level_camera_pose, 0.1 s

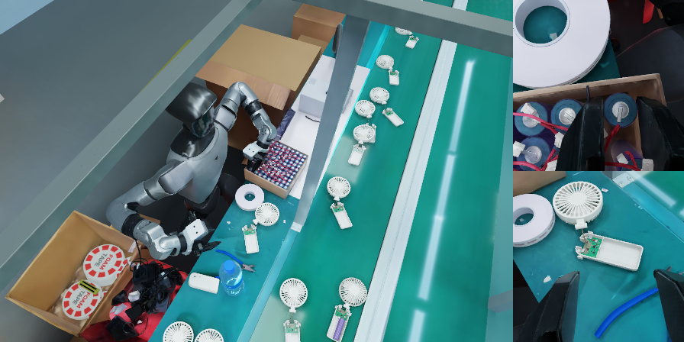R -131 940 374, 74 54 40, 45 4 -89, 42. L -23 1062 706, -40 80 -44, -74 0 67, 18. Camera 1128, 0 84 55, 100 0 0
R467735344574554540545504411042 L494765426460580456426500567018

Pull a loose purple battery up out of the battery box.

L494765426460580456426500567000
